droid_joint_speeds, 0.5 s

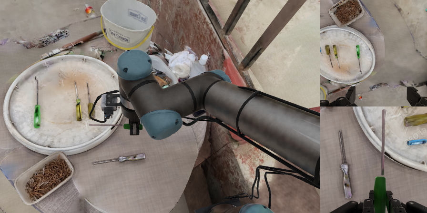R joints 104 -90 125 -124 -91 115, 372 -77 95, -1 -3 -100, 98 -19 0, 23. L joints 72 -126 112 -103 -82 -16, 375 357 411, 47 0 -88, 0 100 0, 87. Camera 78 -2 759, 45 -23 -86, -25 -96 13

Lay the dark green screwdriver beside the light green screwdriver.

[0.20, 0.34, -0.44, 0.10, 0.01, 0.93, 1.00, 0.00, 0.00, 0.00, 0.00, 0.00, 0.00, 0.00]
